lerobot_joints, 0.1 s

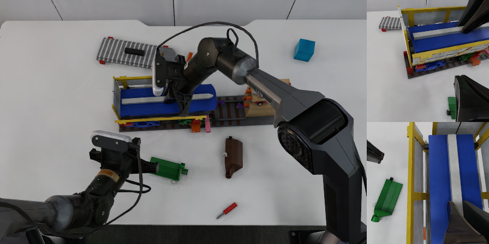R joints 33 128 -103 28 56 -73, 376 43 140, -2 49 -87, 100 5 0, 14. L joints -59 91 -14 -49 -44 8, 248 124 141, 78 -28 -56, -26 -96 11, 0. Camera 11 5 845, 38 0 -92, -2 -100 -1
{"right_j1.pos": 32.8, "right_j2.pos": 128.2, "right_j3.pos": -102.6, "right_j4.pos": 28.0, "right_j5.pos": 55.5, "right_j6.pos": -73.0, "right_grip.pos": 14, "left_j1.pos": -58.6, "left_j2.pos": 90.6, "left_j3.pos": -13.7, "left_j4.pos": -48.6, "left_j5.pos": -44.4, "left_j6.pos": 8.2, "left_grip.pos": 0}

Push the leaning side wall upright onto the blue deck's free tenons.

{"right_j1.pos": 32.8, "right_j2.pos": 128.2, "right_j3.pos": -102.6, "right_j4.pos": 28.0, "right_j5.pos": 55.5, "right_j6.pos": -73.0, "right_grip.pos": 0, "left_j1.pos": -67.4, "left_j2.pos": 106.8, "left_j3.pos": -22.7, "left_j4.pos": -55.2, "left_j5.pos": -60.3, "left_j6.pos": -0.7, "left_grip.pos": 0}
